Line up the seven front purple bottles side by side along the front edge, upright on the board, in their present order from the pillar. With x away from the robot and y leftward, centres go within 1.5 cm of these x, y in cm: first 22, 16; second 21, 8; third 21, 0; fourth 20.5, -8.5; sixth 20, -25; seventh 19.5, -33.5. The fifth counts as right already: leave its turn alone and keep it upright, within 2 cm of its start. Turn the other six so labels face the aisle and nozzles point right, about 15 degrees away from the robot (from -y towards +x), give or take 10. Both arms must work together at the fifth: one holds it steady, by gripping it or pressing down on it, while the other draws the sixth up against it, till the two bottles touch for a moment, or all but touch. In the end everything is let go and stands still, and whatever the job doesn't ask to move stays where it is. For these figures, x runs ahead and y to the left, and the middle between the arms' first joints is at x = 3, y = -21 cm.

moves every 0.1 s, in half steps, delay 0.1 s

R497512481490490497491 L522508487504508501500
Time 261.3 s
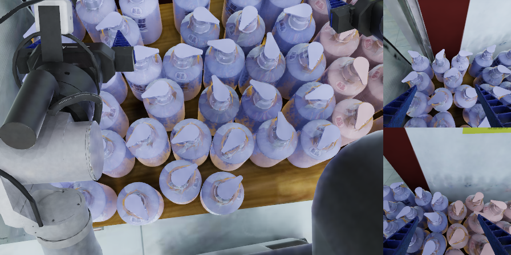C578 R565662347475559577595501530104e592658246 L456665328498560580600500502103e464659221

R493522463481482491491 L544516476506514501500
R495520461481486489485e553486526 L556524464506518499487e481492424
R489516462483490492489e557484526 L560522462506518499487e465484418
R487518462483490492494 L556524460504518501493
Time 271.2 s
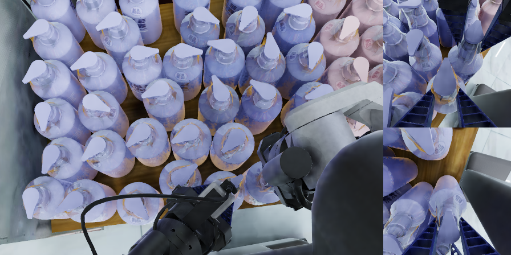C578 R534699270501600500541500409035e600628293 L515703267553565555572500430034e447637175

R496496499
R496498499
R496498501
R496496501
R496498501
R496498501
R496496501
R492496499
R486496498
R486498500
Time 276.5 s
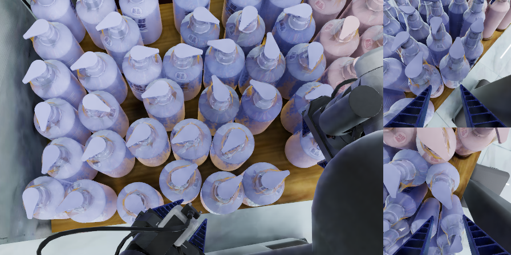C578 R553691284501600500544500410052e620609293 L499696258547566559578500437051e440618165

R523482523 L469488508500492502500
R514488516500498502500 L481492503
R510498514 L487496508498496502500
R510504514 L488498514
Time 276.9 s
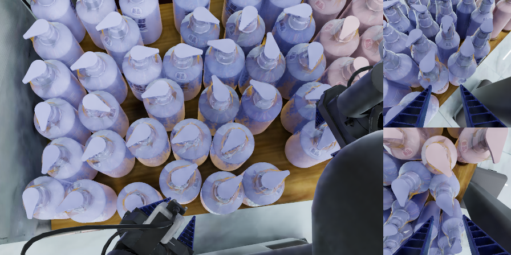C578 R557689287500600500544500410052e624605291 L495694259544567560580501441051e439615165

R511504510 L490496517500496500500
R509504507 L490498513
R507504507 L492498511
R507502507 L492500511500496502500
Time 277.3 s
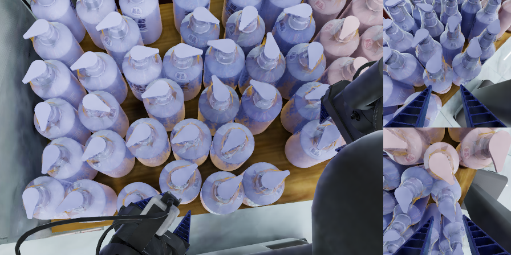C578 R560690289500600500545500411052e627604289 L493694262542567560582500442051e439617165

R507502507 L491500509
R505502507 L492498511
R503502507500500502500 L495498507
L497500504
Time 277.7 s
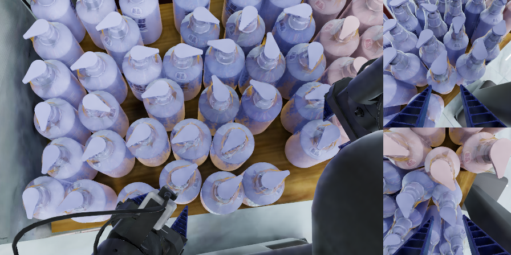C578 R561691291500600500545500411052e628604289 L491694263541568561583501444051e439618166

hold
hold
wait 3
R498514498 L500506516498496500500
R497530495 L502512531496494501500
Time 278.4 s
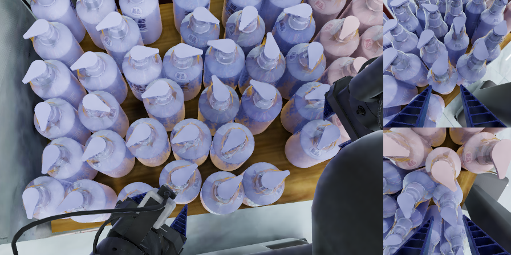C578 R561691291499600500545500411052e628604288 L491694264541568561583500444051e439620166

R499538494 L507514535
R501536496 L512516530500498502500
R500522498 L508512517
R501518496 L510510514
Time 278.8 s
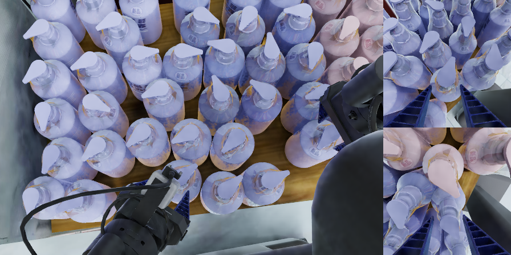C578 R561697291499600500544500410052e627607288 L492697270538570561585501447051e443629170

R500520498 L510514514498500500500
R501522496 L510512514
R500518498 L508508511
R500510498500502500460 L505506505500498502460
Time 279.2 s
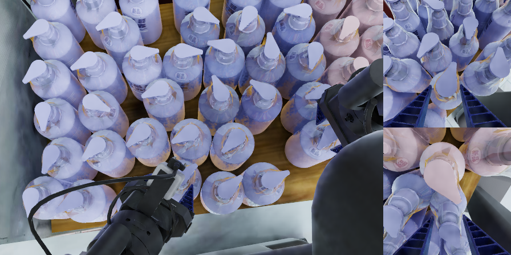C578 R561701291499600500544500410052e627609287 L493700273538570560585500447051e445632172

R500502498500502500460 L502502502500498502460
R498500498500500500462 L504500501500500500463
R498500498500498500468 L502498498500500500469
R498500498500498500469 L502498498500500498469
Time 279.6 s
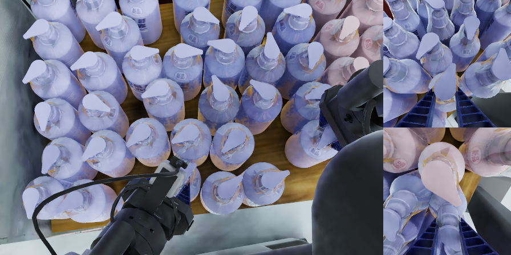C578 R561702291499600500544500410032e627610287 L494700273537571560585501447032e446634172

R498500498500500500469 L502498500500500498469
R498488498 L502488500
R498476498 L502476500
R498480502 L504478503
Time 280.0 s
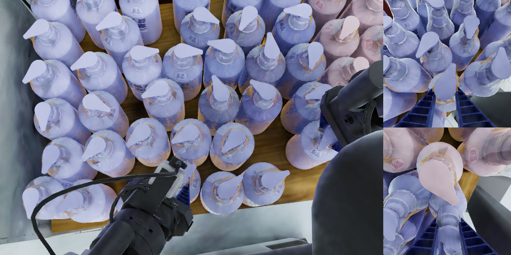C578 R562701290500600499543499410032e627609287 L494700272537572559585500447032e446634172

R495490507 L505482507
R497496504 L503490505
R497496504 L503490507
R495496503 L503490507
R495496503 L503490507
R495496503 L503490507
R495496503 L503490507
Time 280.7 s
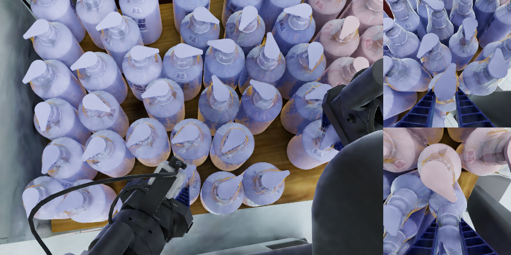C578 R562699290500600499543500410032e627608287 L494699272537572559585500447032e446633172

R495496503 L503492505
R495496503 L502496502
R496496501
R498498502
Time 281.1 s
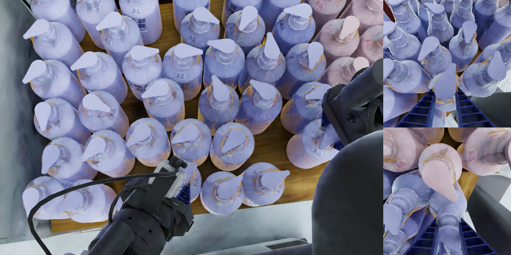C578 R561699290500600500544500410032e627608288 L494698273537571560585500447032e445633172

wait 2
R500500502500458500490 L500500498500502500490
R500500502500416500490 L499500494500506500490
R500500500500408500490 L499500494500506502490
R500500500500408500490 L499500496500506502490
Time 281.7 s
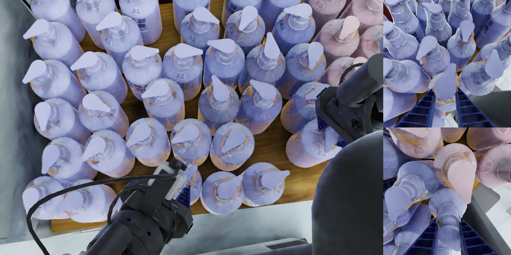C578 R561699291499600500570500429032e626607289 L494698272539571559584499446032e444632172

R500502500500408500490e484506510 L499498494500508500490
R500502500500410500490e485510508 L501498496502506500490
R500500500500410498490 L499500496502506502490
R500500500500408498490 L499500494500506500490
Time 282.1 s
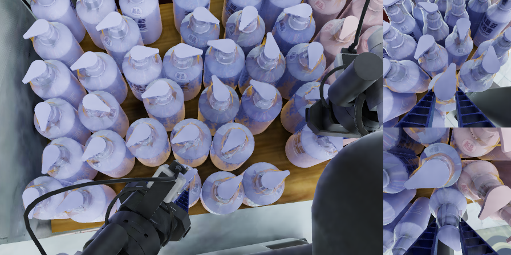C578 R561699291499600500600501501032e622607292 L494697271541571557581500442032e440630173

R502502498500408500490 L499500492500506500490
R502502498500408500490 L499500496502506500490
R502500498500408498490e489504505 L499500494500506500490
R500500500500408500490e492506503 L499502494500506502490
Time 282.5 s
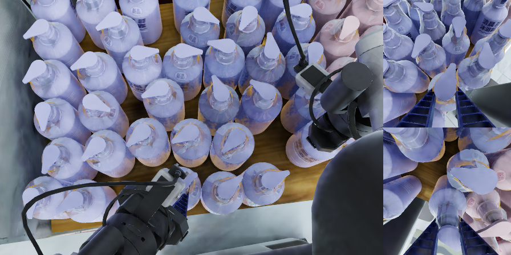C578 R562699291500600499580500560032e619605295 L494697269543571556579500439032e438628174

R494500483500434500490 L499500496502508502490
R488500468500458500490 L499498494500508500490
R482500453498460500490 L499500494
R485502451500462498490 L499500496502506500490
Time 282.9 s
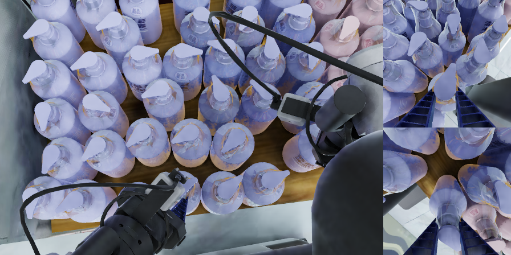C578 R560699287500600500537500593032e616607296 L494697267546571553576499435032e434626175

R483502449500464498490 L499500496502506500490
R484500453500466500490 L499504494500506502490
R491500466500476500490 L501502496
R494500475500478498490 L501500496500504500490
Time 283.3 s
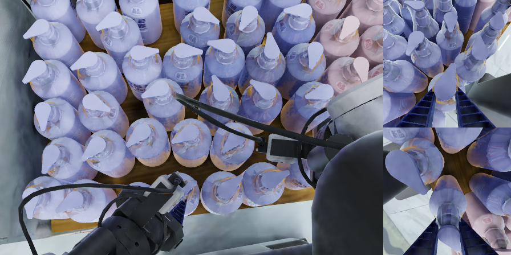C578 R556699279500600500515500599032e610610298 L493697266548571552574500432032e431624176

R495500477498476498490 L501500494
R493500479498478500490e490516499 L499502496500504500490
R498502486500484500490e494516497 L501500496
R499506490500494500490 L500506498
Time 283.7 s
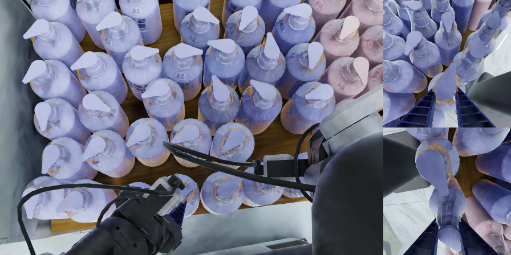C578 R554699275501600500499500600032e607612298 L493697266549571551572500431032e430623177

R501510494 L502510500
R503514496 L500514500
R504510499 L500508500
R505510497 L500508500
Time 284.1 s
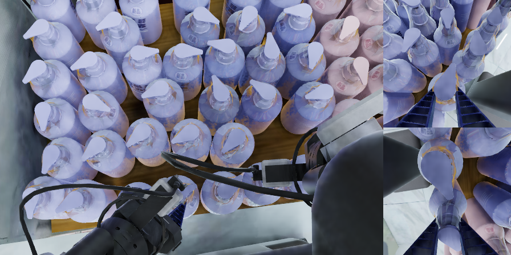C578 R554700274500600500496500600032e606613298 L493699265549571551572500430032e430623177

R503512496 L502510502
R503510496 L502508500
R503506496498500500522 L502504500500500500521
R502504498498500500522 L500502500500500500521
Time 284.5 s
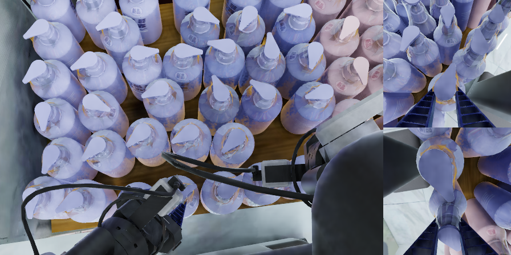C578 R554702274500600500496500600033e606614298 L493700266549571551572500431033e430624178

R502504498500500500518 L500502500500502500517
R504502499 L499506496
R505502497 L497508493
R507504495 L497510493
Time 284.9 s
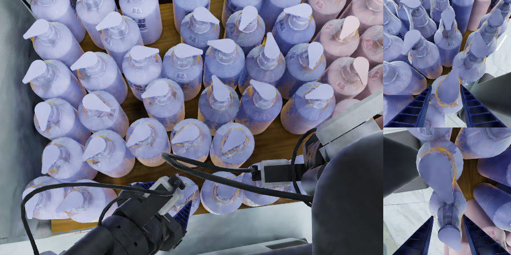C578 R553702274499600501495499600053e606614298 L494699266550570551572500430051e429624178

R507504497 L497510493
R505504497 L497508493
R505504495 L499508494
R505504497 L497508493
R507504497 L497508493
R507504497 L497508493
R507504495 L497508493
R507504495 L497508493
R507504497 L499506496
R505502497 L499504496
R505502497
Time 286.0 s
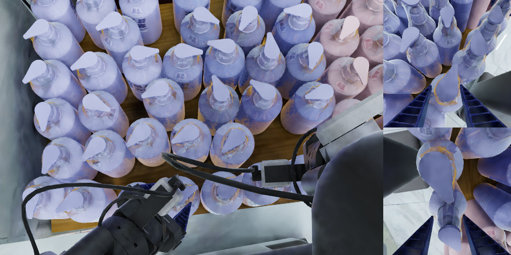C578 R553702274499600501495499600053e607614298 L494700266550570551571500430051e429623178

R505504497
R505504497
R505502497
R505502497
R505504497
R505504497
R505502497
R505502497
R505504497
R505504497
R505502497
R505502497
R505504497
R505504497
R505502497
R518496499498504498500 L493484491
R532488501498508498500 L485468480502502498500
R536482505498510498500 L477456477505504497500
R534478505498510500500 L471458474505506497500
